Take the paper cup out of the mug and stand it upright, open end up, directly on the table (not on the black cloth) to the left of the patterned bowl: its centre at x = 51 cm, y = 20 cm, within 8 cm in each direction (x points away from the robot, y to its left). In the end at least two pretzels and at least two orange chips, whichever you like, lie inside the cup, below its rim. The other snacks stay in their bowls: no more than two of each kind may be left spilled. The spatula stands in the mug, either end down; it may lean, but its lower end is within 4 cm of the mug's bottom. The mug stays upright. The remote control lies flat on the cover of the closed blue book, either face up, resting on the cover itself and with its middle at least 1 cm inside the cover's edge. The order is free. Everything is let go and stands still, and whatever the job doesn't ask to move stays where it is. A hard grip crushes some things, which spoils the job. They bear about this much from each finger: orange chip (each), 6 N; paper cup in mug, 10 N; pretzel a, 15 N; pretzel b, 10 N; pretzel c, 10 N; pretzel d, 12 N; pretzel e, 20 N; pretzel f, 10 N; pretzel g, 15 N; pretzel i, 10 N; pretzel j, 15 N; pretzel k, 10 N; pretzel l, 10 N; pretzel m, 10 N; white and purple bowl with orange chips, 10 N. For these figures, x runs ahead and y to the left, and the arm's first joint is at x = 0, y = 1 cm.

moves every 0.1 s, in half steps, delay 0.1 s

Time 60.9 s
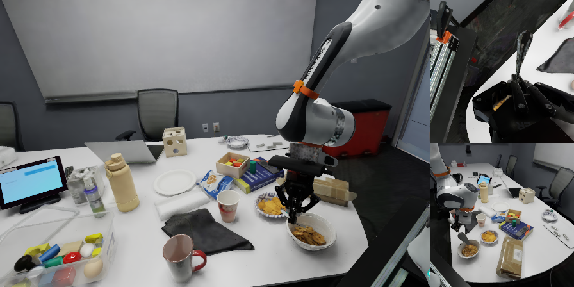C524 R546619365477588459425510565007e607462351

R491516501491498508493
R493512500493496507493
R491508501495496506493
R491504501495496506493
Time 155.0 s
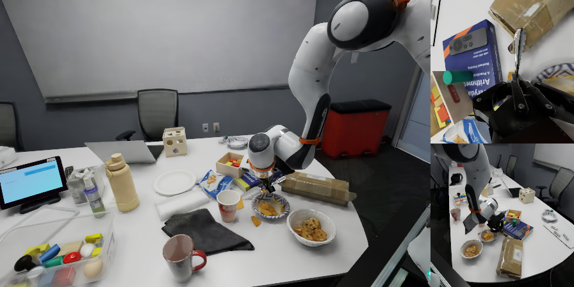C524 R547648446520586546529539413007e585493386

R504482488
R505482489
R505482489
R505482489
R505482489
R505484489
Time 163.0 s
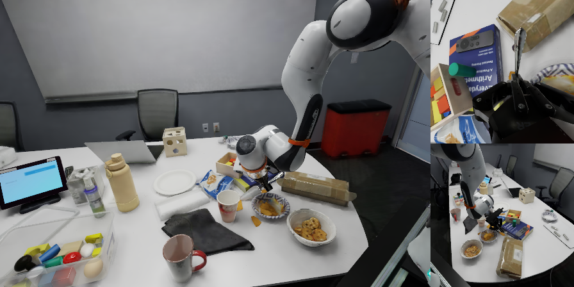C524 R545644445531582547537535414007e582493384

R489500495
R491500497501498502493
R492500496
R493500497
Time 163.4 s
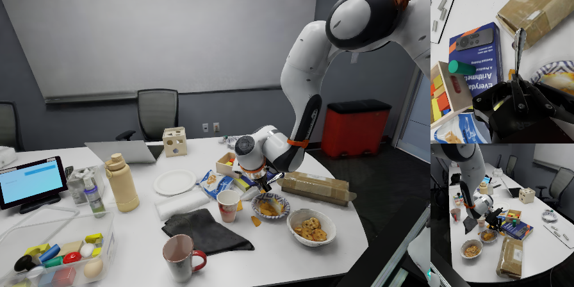C524 R544644444531582547538535414007e581493383

R493500497
R494500499
R496500498
R496500498
R496500498
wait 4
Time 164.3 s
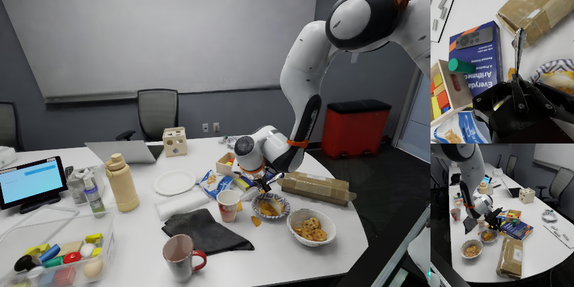C524 R543644444531582548538535415007e581493383

hold
hold
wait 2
R498500501
R497502499499498503493
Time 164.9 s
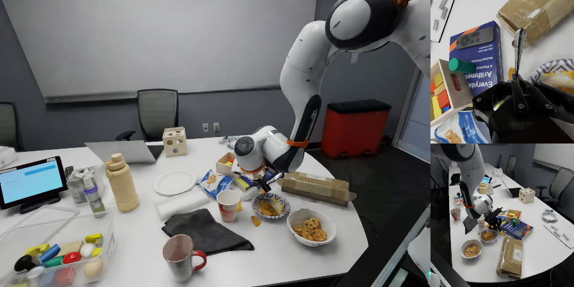C524 R543644444531582548538536415007e581493383

R494504499498498504493
R493504497496496505493
R493506497497496507493
R493506497497496507493
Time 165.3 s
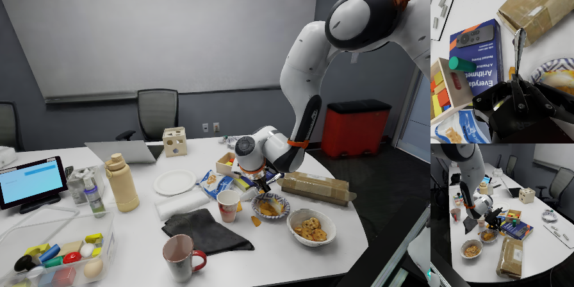C524 R542645444528583548539536415007e581493383

R496506498496496505493
R496506498496496505493
R495504496496496505493
R495504496496494505493
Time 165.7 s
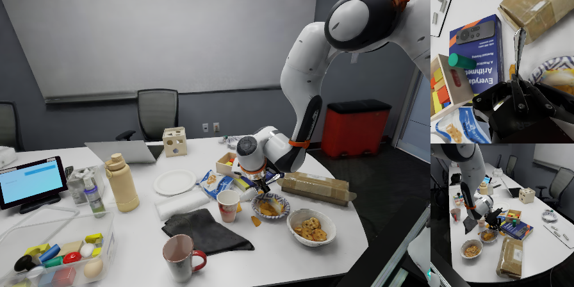C524 R541646444525584548540536416007e581494383

R495506496496496505493
R496506498496496505493
R496506498496496505493
R496504498496496505493
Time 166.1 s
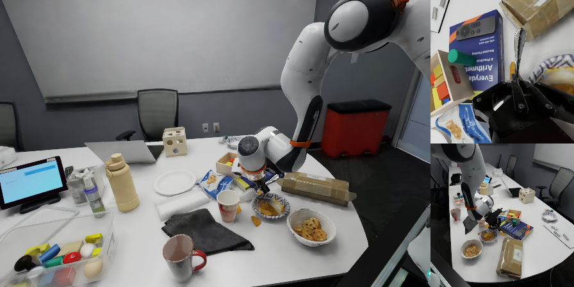C524 R540646443523585548542536417007e581494384

R493504497498496504493
R493502497
R491502497498496504493
R488502496
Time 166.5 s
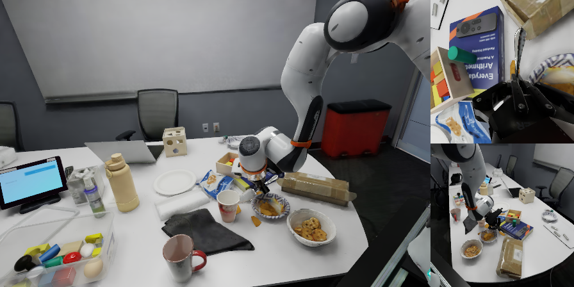C524 R539646443521585548543536417007e581494384

R488502496498496504493
R486502497498496501493
R486500497498496501493
R483500497498494501493
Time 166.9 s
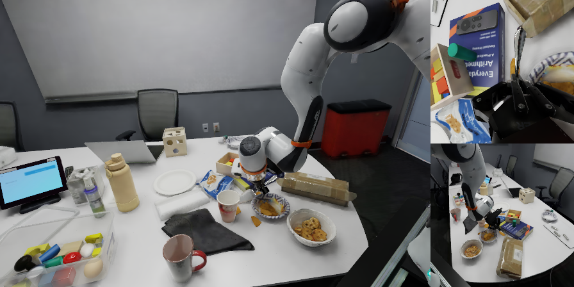C524 R538647443520585548544536418007e581494384

R482500498498494501493
R480500499498494501493
R478500500498494501493
R478502500498492501493
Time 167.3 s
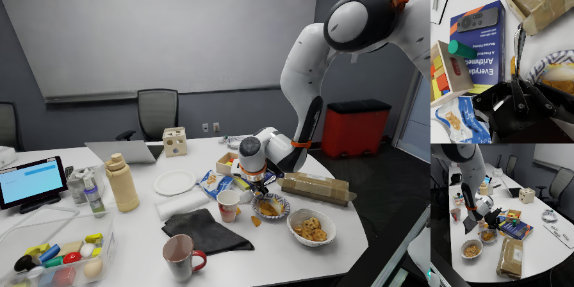C524 R537647442519585549546536419007e581494384

R478502500498492501493
R481502501498492501493
R481502501498494501493
R484500501
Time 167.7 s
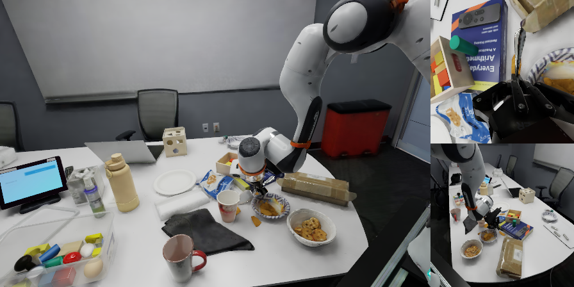C524 R535647442517585549547537420007e580494383

R487500502
R487500502
R488500501
R489500502
R489500502
R489500502
R489500502
R489500502
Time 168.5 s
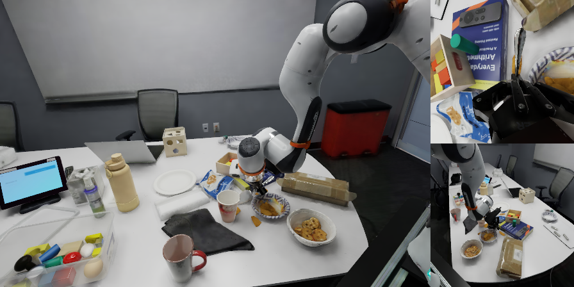C524 R535647442517585549547537420007e580494383

R491502501
R496502501
hold
hold
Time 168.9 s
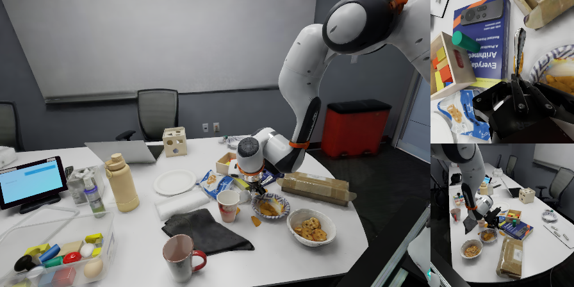C524 R533647442516585549548537421007e580495384

hold
hold
R500500500
hold
R498502497498498501493
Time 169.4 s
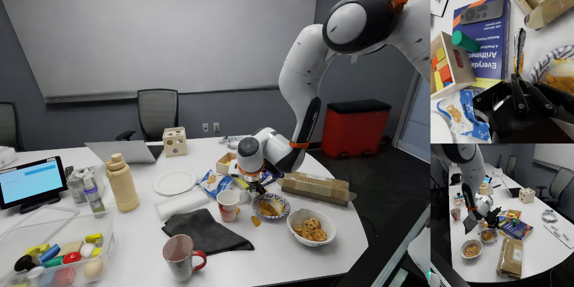C524 R533647442516586549549537421007e580495384

R494504495
R493504493498496504493
R493504493
R493504493501496504493
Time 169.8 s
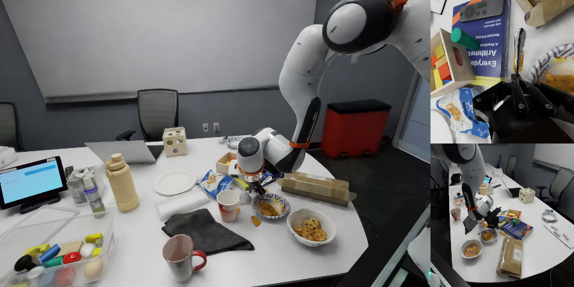C524 R532647441514586549550536421007e580495384

R494504495
R494504492501498504493
R494504492
R493504490499500506493
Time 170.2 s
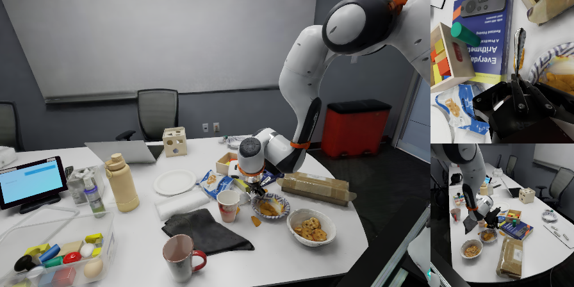C524 R531648441512587549552536423007e580495384

R493504490499500506493
R493504490500500507493
R496504491500502507493
R496504491499502506493
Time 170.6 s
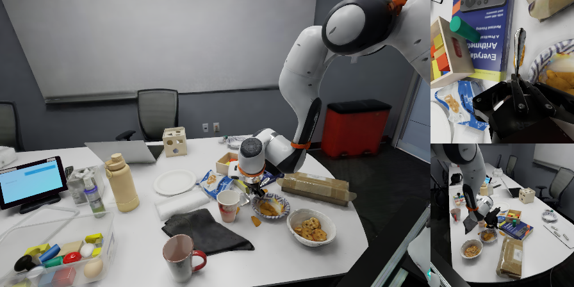C524 R530648440509587548553537424007e580495384

R496504491
R496502491501500504493
R496502491
R495502489501500504493
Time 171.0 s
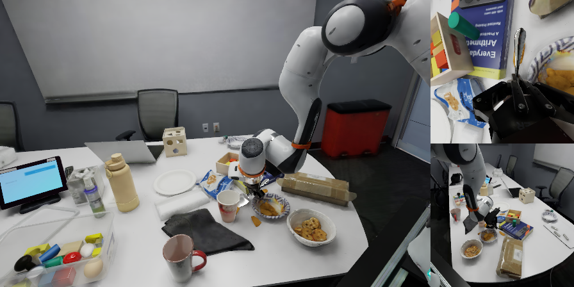C524 R529649439508588548554537424007e580496384

R495504489
R495504489499502506493
R495504489499500506493
R498502489
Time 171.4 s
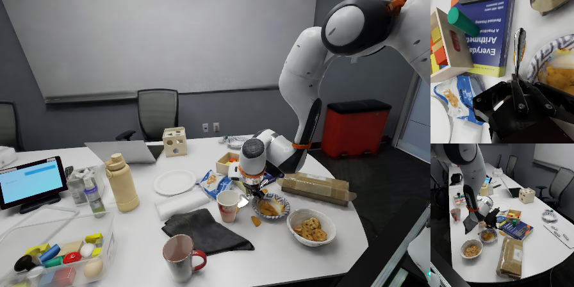C524 R528649438506588547555537425007e580496385

R500502493
R501500494
R501500494502504503493
R502500496502506503493
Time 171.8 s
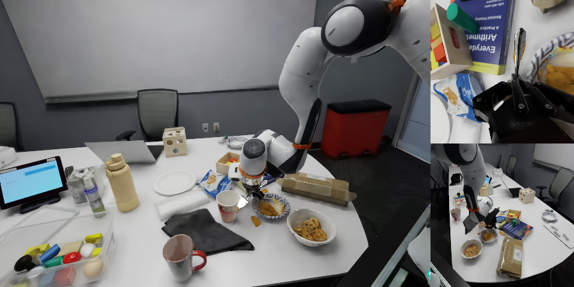C524 R528649438505588547556537426007e580496385

R502500496502506503493
R504500495
R502500496
R502500496
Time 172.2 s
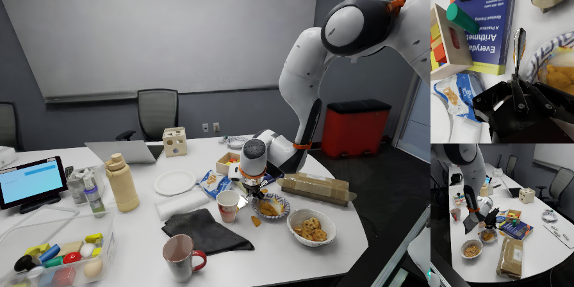C524 R527649438505588547555537425007e580496385

R502500496
R502500496
R502500496
R502500496
R502498496
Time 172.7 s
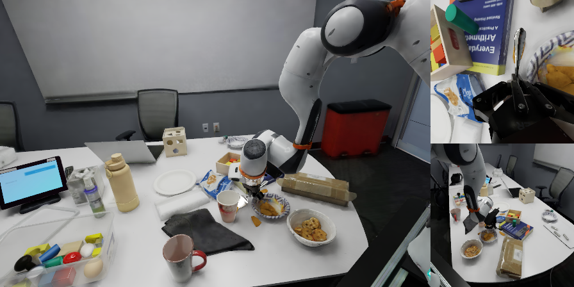C524 R528650437504588547554538425007e580496385

R502498496
R502498496
R503498498
R504498499
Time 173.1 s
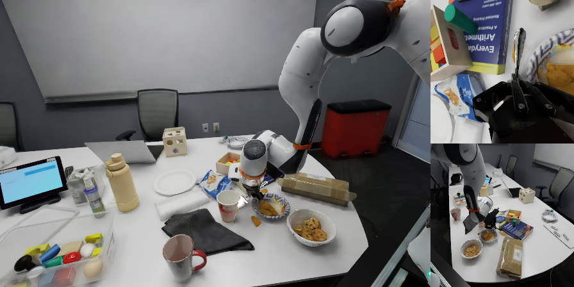C524 R527650437504588547553538424007e580496385

R506498498
R507498500
R506496501
R506496501
R506496501
R506496501
R506496501
R506496501
R506496501
R506496501
R506496501
R506498501
R504498499
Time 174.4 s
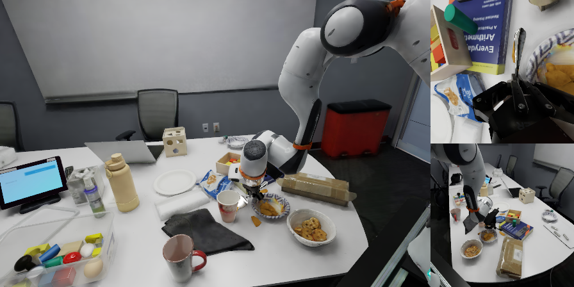C524 R528650437505588548553538425007e579496384

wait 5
R498496501497500499493
R498496501
R498498501494500499493
R498498501493500497493
R498498501491500497493
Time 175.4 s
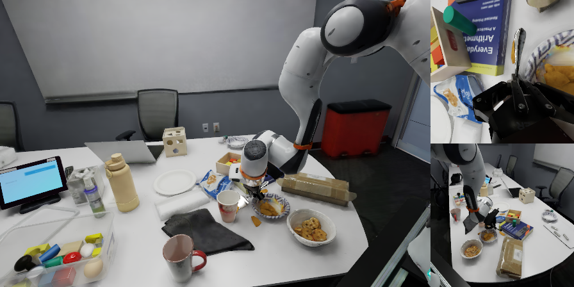C524 R528650437505588547553538424007e580496384

R497498502491500497493
R497498502489500498493
R495498503489498498493
R493500505487498499493
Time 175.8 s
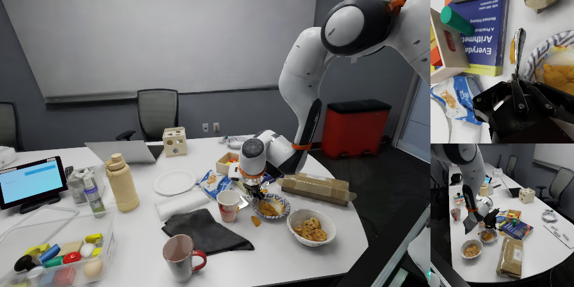C524 R529650437508589545553534422007e580496384

R491500504487498499493
R489500502488498501493
R488500503488498501493
R485500503487498502493
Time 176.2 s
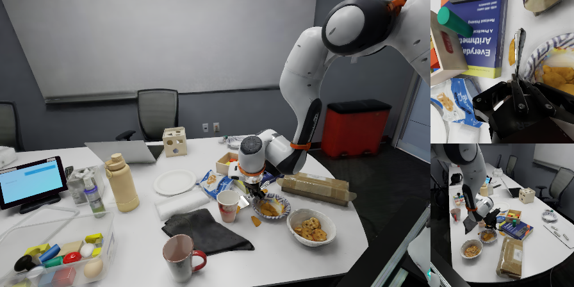C524 R530650437510590542553531421007e581496385

R483500504487500502493
R485500506487500502493
R483502507488498501493
R484502509488498501493
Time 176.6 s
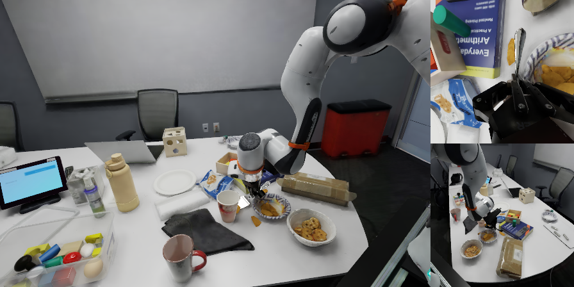C524 R530650436511592538552527419007e582496386

R484502509488498501493
R484504509488498501493
R485504510488500501493
R485506510488500501493
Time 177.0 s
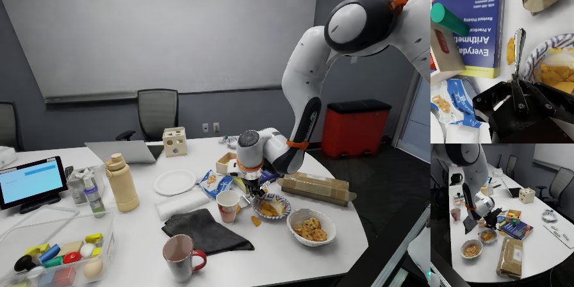C524 R530649436511593534552524418007e583495387

R485506510488500501493
R482508510488498501493
R482510510488498503493
R482510510488500503493
